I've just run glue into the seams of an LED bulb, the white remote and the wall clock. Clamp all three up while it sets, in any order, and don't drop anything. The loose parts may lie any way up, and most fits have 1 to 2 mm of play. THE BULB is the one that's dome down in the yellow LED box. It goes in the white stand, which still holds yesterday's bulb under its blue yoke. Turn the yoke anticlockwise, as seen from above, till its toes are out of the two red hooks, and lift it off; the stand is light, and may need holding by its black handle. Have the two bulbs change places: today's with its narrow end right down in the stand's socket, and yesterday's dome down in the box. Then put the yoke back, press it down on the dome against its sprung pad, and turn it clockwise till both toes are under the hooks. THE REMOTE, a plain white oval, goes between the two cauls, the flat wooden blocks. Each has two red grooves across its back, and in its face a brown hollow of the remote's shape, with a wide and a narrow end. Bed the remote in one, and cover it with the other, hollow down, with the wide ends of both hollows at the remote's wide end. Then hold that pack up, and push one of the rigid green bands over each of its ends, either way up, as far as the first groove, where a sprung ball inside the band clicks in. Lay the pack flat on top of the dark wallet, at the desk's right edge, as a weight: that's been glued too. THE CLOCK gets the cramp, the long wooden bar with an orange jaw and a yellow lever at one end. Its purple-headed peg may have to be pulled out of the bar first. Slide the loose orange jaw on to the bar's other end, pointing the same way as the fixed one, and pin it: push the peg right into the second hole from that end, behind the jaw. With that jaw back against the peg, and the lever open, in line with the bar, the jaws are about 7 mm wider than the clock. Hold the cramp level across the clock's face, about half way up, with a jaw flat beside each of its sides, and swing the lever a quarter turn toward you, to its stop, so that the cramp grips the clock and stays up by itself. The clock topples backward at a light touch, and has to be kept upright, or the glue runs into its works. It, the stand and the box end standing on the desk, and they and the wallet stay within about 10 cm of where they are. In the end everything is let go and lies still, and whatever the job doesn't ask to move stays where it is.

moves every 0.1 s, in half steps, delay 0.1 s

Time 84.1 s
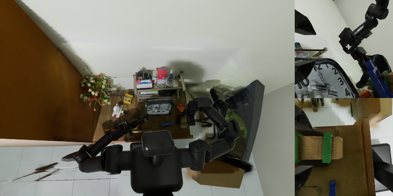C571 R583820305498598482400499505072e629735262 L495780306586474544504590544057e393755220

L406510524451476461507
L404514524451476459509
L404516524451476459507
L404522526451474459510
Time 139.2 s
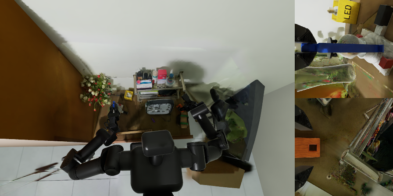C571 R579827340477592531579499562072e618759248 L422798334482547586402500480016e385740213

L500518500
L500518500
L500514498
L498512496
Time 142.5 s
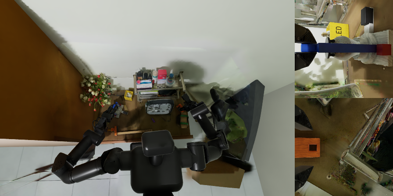C571 R579828341477592532579499562072e618759248 L424801333528546584405500532017e380725210

R494564498 L500500500500500500518
R494558500 L506490504502500500511
R496532500 L506490504502502500506
R498512498 L502492504
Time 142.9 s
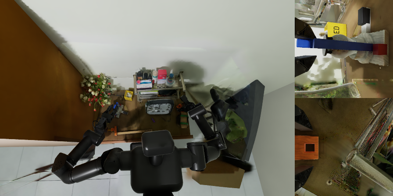C571 R578838340477592531579500562072e616762247 L424802333528547584405500532034e380725210

R500500502500500500460 L500496502
R502500502500500500460
R500500502500500500460
R502500500500500500460
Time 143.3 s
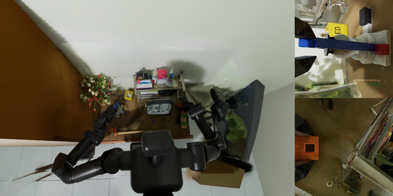C571 R578838341476592531579500562048e615762247 L424802333528547584405500532035e380725210

R502500500500500500460
R500500500500500500460
hold
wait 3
L500500500500500500519
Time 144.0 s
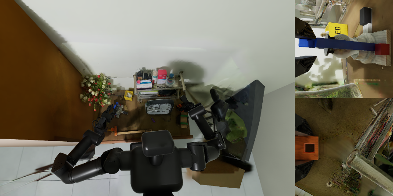C571 R578838341476592531579500562048e615762247 L424802333528547584405500532035e380725210

L500500500500500500520
L500500500500500500514
L500500500500500500505
hold
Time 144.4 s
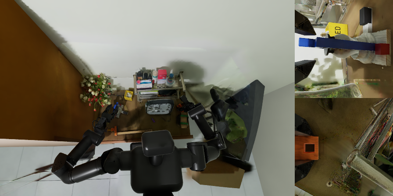C571 R578838341476592531579500562048e616761248 L424802333528547584405500532053e381725208

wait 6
R504484502500484500490 L494488478
R506468504500468500490 L485474455
R526450506500452498490 L482476435497488490500
R536444502500438498490 L485482425495480482500
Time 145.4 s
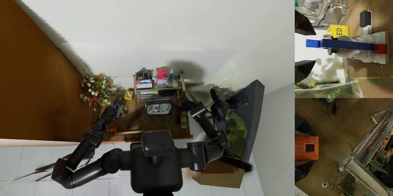C571 R578833340468592524563501577048e622753249 L421797326527546585405502530053e384726199

R551438485502434496490 L503506430488466469500
R550434465502432496490 L514526445483452459500
R534432444500434500490 L529532450479450454500
R514430435500438502490 L529528454477452454500
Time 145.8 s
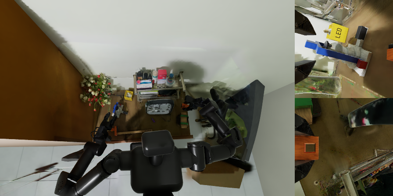C571 R585819334461592507518500598048e632738251 L422801313513551585404529497053e392728185

R499438460501438514490 L529526456475454454500
R493446489500438526490 L529528456473454456500
R475450486506444534490 L529528458469456458495
R452446469511448541490 L531526460467458458495
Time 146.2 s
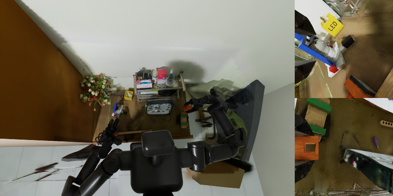C571 R582807326447584487472497596048e633735251 L427808303504566575426552458052e399733180

R436448436517452541490 L529522462465460458494
R425452421523458544490 L529524460463462457500
R424460403527464540490 L527522462461466457495
R423466397529472540490 L529524462461468455500
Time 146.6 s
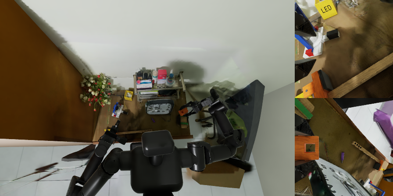C571 R567796311428567481449468580048e633736248 L433815293509584554461552425046e402738180

R423468389535476538490e518482441 L522524465461472457500
R423474387541480539490e514488437 L521524463457474455500
R430474385545484539490 L518524465457476455500
R435478387550486537490 L518524467457480455500
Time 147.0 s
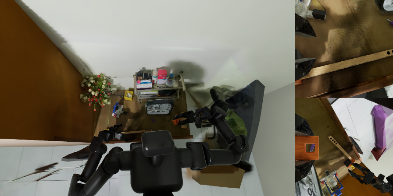C571 R551789290414549488453431555048e633738234 L439820283531591528493532405044e402743183

R443482400554492538490 L516524467459484455500
R446482414556498538490 L516524471463486457500
R458482433560502536490 L511518479472490468500
R466482446564504534490 L509514485482494477500
